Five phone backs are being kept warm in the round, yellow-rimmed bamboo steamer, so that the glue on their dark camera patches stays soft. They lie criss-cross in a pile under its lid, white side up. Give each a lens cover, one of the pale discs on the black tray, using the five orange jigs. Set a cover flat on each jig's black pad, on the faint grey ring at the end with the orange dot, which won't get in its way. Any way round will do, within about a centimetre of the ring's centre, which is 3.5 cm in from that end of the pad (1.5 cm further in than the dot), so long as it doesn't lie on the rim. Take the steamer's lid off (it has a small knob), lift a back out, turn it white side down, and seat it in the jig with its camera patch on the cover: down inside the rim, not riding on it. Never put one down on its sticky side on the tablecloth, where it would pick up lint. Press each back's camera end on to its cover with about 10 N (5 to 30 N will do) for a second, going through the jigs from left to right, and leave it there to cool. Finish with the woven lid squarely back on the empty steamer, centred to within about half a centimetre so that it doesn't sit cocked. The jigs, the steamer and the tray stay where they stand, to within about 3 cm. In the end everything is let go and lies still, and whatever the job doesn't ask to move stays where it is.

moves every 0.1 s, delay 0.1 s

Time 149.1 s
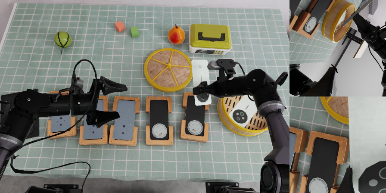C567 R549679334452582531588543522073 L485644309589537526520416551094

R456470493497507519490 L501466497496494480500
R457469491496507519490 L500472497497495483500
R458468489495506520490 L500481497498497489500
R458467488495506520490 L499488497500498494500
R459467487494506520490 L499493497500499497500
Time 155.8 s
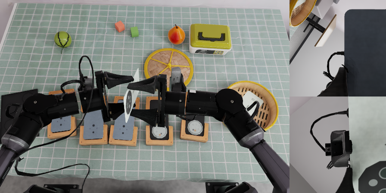C567 R492629304402514513504584445073 L493636312594516531496417555073

L500500500500500499490
L500500500500500499490
hold
hold
hold
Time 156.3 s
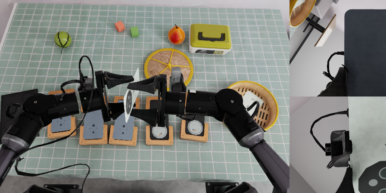C567 R492629304402514513504584446073 L493636312594515531496416555073

hold
hold
hold
L500500500499500500514
L500500500499500500510
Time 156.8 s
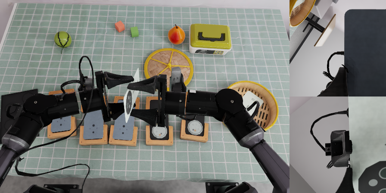C567 R492630304402514513505584445073 L493636312594515531495416555076

L500500500499500500506
hold
hold
hold
L501501500
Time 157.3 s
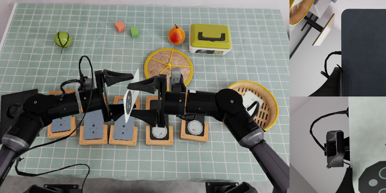C567 R492630304402514513504583444073 L493635312594514531494417556083

L503500499
L502500499
hold
hold
hold
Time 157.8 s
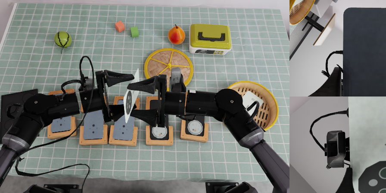C567 R492630304402514513505583445073 L494635312594515530495417556083

L501499501501500501479
L501499500501500501479
L501500500500500500489
L500499501500500500490
L500499501501500500490
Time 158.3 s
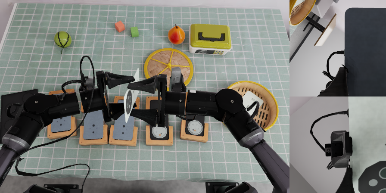C567 R492629304402513513504583445073 L494635312594516530496417556073

L500499500500500500490
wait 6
R500500499500500500518
R500500499500500500518
R500500500500500500512
hold
hold
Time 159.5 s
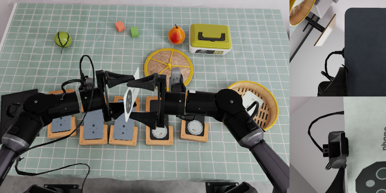C567 R491630304402513513504583445089 L494635312594515530496417556073

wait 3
R508499499 L494505501501500501490
R516498498 L488509502501500503490
R525503502501501497500 L492519503504502510490
R530507506502502494500 L500527503506504516490
R527517514503503490500 L507532503507505521490
R523525520503504487500 L510532505509505523490
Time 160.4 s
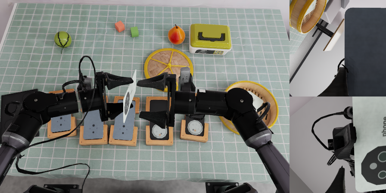C567 R500632305403519514508583445089 L493643313592527528509415552073

R521529523503504485500 L510532506510504524490
R520531526503505485500 L510533507509503523490
R522529527503505485500 L510533507509503523490
R523528527503505485500 L510532508509503523490
R525527527504504485500 L510531508509503523490
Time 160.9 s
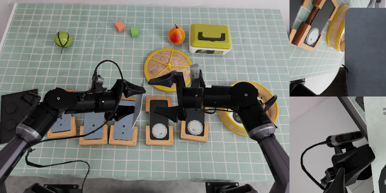C567 R508645314410538519523581446089 L498657314581552526540417540073

R527527526503504485500 L509531509510503523490
R529527524503504485500 L508530509510502522490
R529526523503504486500 L508528509510502522490
R531525522503503486500 L508526510509502521490
R532524522503503485500 L508525510509502520490
